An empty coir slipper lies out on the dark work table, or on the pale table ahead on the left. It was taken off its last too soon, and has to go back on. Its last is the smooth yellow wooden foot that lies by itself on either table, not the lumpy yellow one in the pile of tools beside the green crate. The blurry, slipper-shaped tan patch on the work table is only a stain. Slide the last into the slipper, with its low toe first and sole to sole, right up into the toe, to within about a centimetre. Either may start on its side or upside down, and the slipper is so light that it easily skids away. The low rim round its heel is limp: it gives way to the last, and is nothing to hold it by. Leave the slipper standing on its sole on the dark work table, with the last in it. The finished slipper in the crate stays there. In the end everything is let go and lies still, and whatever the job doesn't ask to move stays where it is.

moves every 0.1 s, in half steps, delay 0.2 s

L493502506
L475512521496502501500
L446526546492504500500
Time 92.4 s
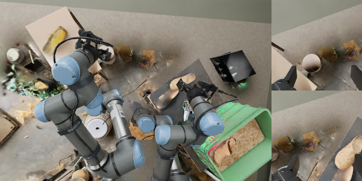C599 R593665244517586548594501466088 L475666291519587546592501461087

L415540567489506499500
L387554579489508497500
L357570583486510495500
L331586581485512492500
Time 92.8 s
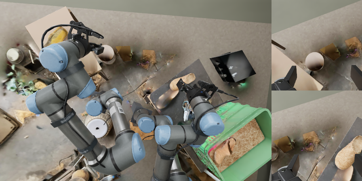C599 R593665244517586548594501466088 L464671300520589541591499459087

L308602573488512487500
L294614558491512484500
L284624538495510483500
L284632515499510482500
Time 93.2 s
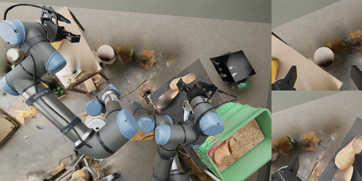C599 R593665244517586548594501466088 L433688314528590532587490453087

L291636493503508481500
L307636476507506479500
L327630464509504481500
L354618457512504482500
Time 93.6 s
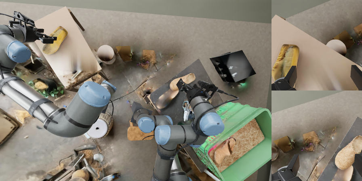C599 R593665244517586548594501466088 L394712316540587530583479447087

L382600455511502487500
L415576461510500491500
L448546475505500495500
L476520490
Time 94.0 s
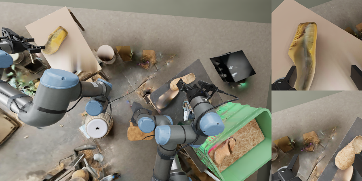C599 R593665244517586548594501466088 L370731309549580534579475444087

L493506498
hold
hold
hold
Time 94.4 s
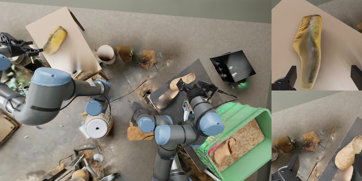C599 R593665244517586548594501466088 L364736306551578535579474444087

L497512505493504506500
L494522510486510510500
L494530514481514515500
L494518510488510509500
L496518509488508509500
L495520512486510510500
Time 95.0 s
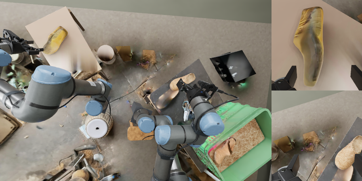C599 R593665244517586548594501466088 L363740308548584526577474441087

L494530514481514515500
L496520509488508509500
L498520509489506507500
L500522508489506507500
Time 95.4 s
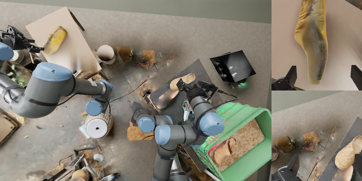C599 R593665244517586548594501466088 L362744309544588516575474439087

L499530511486510510500
L500526508488508509500
L502524508493506506500
L505520505
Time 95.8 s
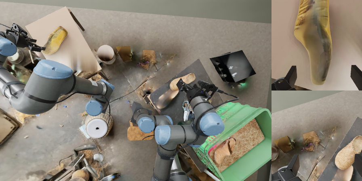C599 R593665244517586548594501466088 L361749310539592507573474437087

L509520502
L509518502
L509516502
L507514502
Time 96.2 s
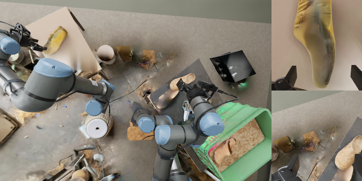C599 R593665244517586548594501466088 L362752311537593504573474436087

L507514502
L507514502
L507512502
L505510503
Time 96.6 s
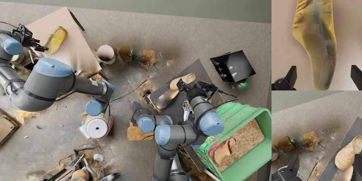C599 R593665244517586548594501466088 L363755311537593504573474436087

L505508503
L505508503
L505508503
L505506503
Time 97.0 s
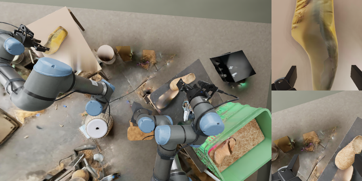C599 R593665244517586548594501466088 L364757311537593504573474436087

L505506503
L505506503
L503506503
L502506501
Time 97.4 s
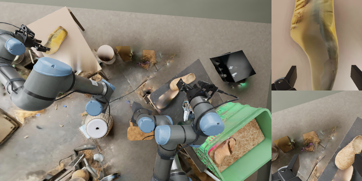C599 R593665244517586548594501466088 L364758311537593504573474436087

L504504501
L504506501
L505506503498500501500
L503504503
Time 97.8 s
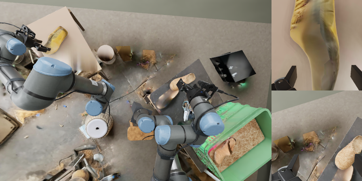C599 R593665244517586548594501466088 L365759311537593504573474436087

L502504501
L501504502
L502504501
hold
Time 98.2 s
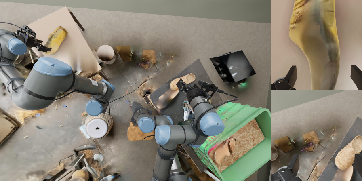C599 R593665244517586548594501466088 L365760311537593503573473437087

hold
hold
hold
L503506503500500500486
L503512503500500500486
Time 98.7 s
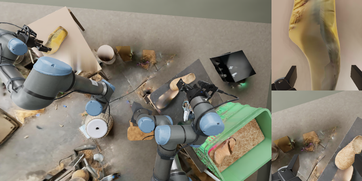C599 R593665244517586548594501466088 L365760311537593503573473437087

L503512503500500500460
L502506501500500500460
L502502501500500500460
L502502499500500500460
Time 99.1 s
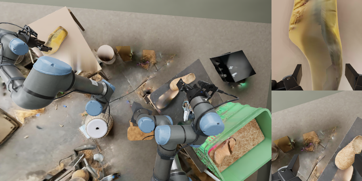C599 R593665244517586548594501466088 L366762312537593503573473437072

L500500500500500500460
L500500500500500500460
L500500500500500500460
hold
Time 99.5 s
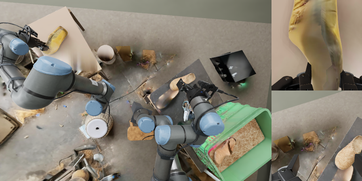C599 R593665244517586548594501466088 L366762312537593503573474437040

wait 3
L498492501512508507490
L496482501525514516490
L499478502534518520490
L501478502537516521490
L505482503536518519490
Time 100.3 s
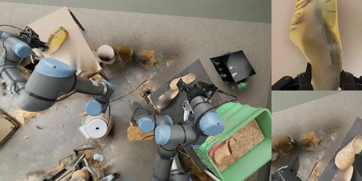C599 R593665244517586548594501466088 L366761312533594508571481432040

L507482502535518522490
L507486504535518522490
L507490502535516522490
L507496504535516522490
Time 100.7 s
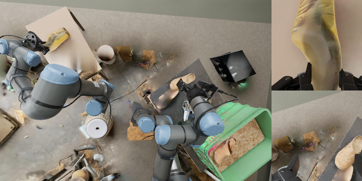C599 R593665244517586548594501466088 L367758313522593528562509422039

L505498505534516520490
L508500506535518522490
L505500505534518520490
L508502506535518522490
